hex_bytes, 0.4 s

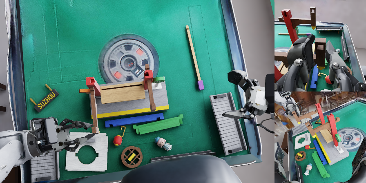R 239 816 140, -97 4 24, 24 26 94, 120. L -136 884 39, 97 -1 23, 23 -1 -97, 16. Camera 1147, 0 98 17, 100 0 0

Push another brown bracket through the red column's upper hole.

80080080080080080000F7FF7C6807800800800FFF
